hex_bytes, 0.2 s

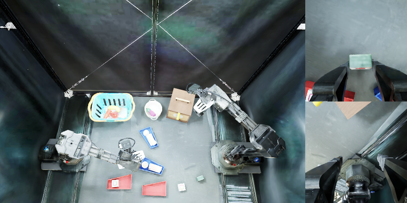R 296 999 426, 3 100 -2, 76 -1 65, 62. L -123 1188 206, -26 89 38, 90 8 43, 37. Camera 1252, 1 90 43, 100 -2 0

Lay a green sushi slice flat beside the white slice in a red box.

8008008008008008000056E57377987DE57992A85D
